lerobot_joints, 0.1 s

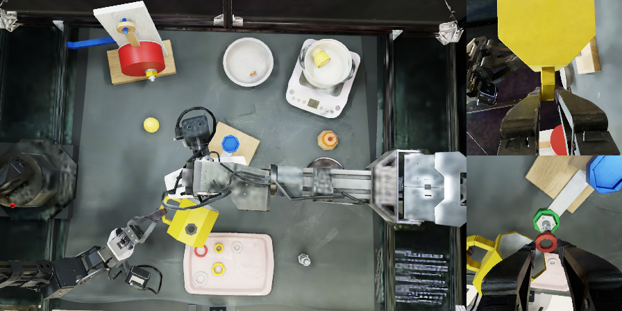R joints -2 27 -24 0 86 74, 7 23 161, 0 1 -100, 26 -97 -1, 22. L joints -51 22 51 93 86 -68, -66 134 122, 57 -82 -5, 6 9 -99, 13. Camera 3 -17 860, 9 -1 -100, 3 -100 1
{"right_j1.pos": -1.8, "right_j2.pos": 27.4, "right_j3.pos": -24.4, "right_j4.pos": 0.1, "right_j5.pos": 85.5, "right_j6.pos": 74.0, "right_grip.pos": 33, "left_j1.pos": -51.2, "left_j2.pos": 22.0, "left_j3.pos": 51.0, "left_j4.pos": 92.7, "left_j5.pos": 86.4, "left_j6.pos": -67.7, "left_grip.pos": 19}

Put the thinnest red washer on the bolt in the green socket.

{"right_j1.pos": -1.8, "right_j2.pos": 27.7, "right_j3.pos": -24.1, "right_j4.pos": 0.0, "right_j5.pos": 85.4, "right_j6.pos": 74.1, "right_grip.pos": 0, "left_j1.pos": -51.2, "left_j2.pos": 22.0, "left_j3.pos": 51.0, "left_j4.pos": 92.7, "left_j5.pos": 86.4, "left_j6.pos": -67.7, "left_grip.pos": 0}
